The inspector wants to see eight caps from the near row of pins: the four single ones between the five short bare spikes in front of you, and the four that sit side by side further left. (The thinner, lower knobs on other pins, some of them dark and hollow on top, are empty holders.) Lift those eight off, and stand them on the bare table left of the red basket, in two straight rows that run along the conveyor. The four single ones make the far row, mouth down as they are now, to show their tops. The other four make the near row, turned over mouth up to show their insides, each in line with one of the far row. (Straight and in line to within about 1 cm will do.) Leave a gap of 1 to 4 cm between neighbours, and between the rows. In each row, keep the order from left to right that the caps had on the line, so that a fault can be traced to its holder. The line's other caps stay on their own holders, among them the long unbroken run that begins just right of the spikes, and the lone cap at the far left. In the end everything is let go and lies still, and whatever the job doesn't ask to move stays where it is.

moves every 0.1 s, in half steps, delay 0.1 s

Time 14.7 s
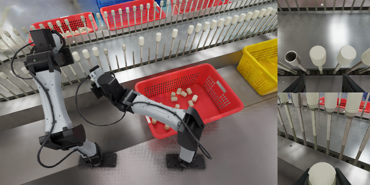C557 R436644359430528566568497573027 L407623378475561575595499532044

R462564450494498497500
R467562459495498495500
R471572464495500495500
R474574466494500497500
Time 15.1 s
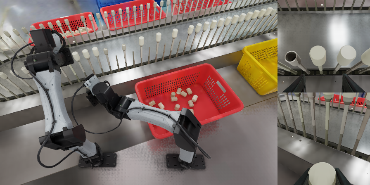C557 R430651353429528564567497575027 L407623378475561575595499532044

R471584460495498495500
R476574466495498493500
R482580471495500495500
R485580474
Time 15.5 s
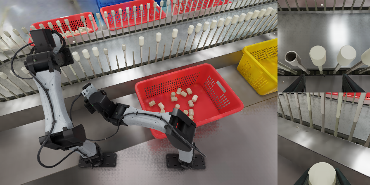C557 R425661348428530563565497576027 L407623378475561575595499532044

R484594470494500497500
R488584472495500493500
R495586477495500493500
R498584482
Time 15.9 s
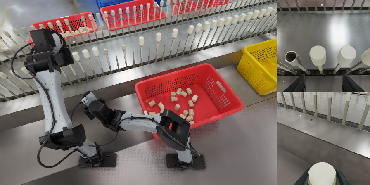C557 R423672345428531562565497576027 L407623378475561575595499532044

R500598482495500495500
R502590482495500491500
R506590483495500493500
R506584485
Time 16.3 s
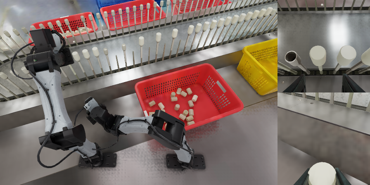C557 R422684344428532562565497576027 L407623378475561575595499532043

R510598483497500495500
R510586483495500491500
R510586483495500491500
R508578485
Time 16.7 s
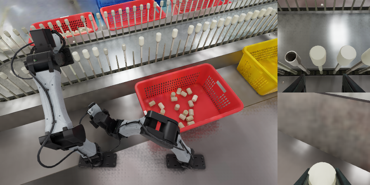C557 R423696343429533562565497576027 L407623378475561575595499532043

R510586485
R512586484495500493500
R512574484495500493500
R510554485
